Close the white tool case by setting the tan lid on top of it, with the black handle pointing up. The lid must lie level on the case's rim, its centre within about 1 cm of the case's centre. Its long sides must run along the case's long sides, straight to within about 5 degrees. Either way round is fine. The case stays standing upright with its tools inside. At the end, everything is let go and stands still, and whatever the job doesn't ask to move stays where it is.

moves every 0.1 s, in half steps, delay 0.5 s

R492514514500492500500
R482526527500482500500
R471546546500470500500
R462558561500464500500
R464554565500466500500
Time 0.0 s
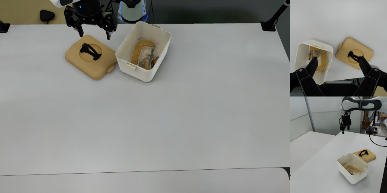C565 R464630365499600497401499512089e481580483

R465556572498464499500
R467558576496460500500
R471554569496464500500
R471558573497462498500
R471560573497460498500
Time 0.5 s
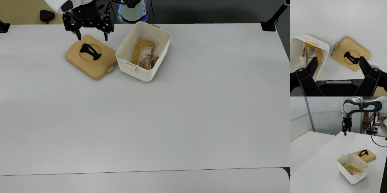C565 R460637368499600499400499500089e481579486

R475554566497464498500
R473558565496462500500
R472562567496460500500
R475556562496464500500
R474560564496462500500
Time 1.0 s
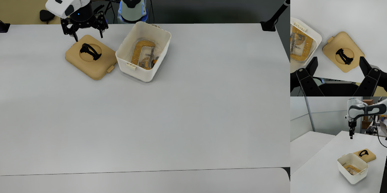C565 R453647378499600500403499477089e481576494

R473562563496460500500
R476556558496464500500
R476562558496462500500
R475562555496462500500
R477560551495464501500
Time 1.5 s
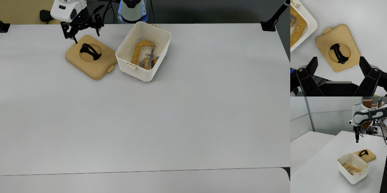C565 R447659388500600501410501456089e481575501

R481554544495466501500
R485546538495470501500
R489536531495474501500
R489528526495480501500
R491520523496482502500
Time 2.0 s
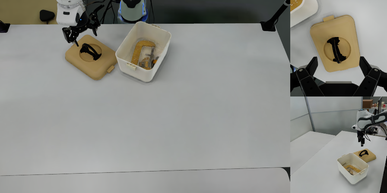C565 R441671396501600502422502437089e481574504

R492512518496486502500
R494510515496488502500
R492510514495488501500
R490512513495488501500
R490514513496488502500
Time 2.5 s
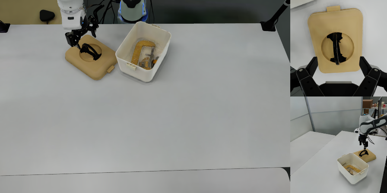C565 R439681401501600502433502426089e480574505

R493512512496490502500
R492508509496494502500
R493504508496494502500
R493500505496496502500
R493498505496496502500
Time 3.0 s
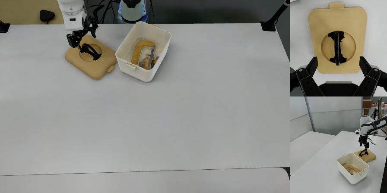C565 R438683403501600502437502422089e480574505

R493498505496496502500
R493498505496496502500
R494498506
R496498507
R499496506
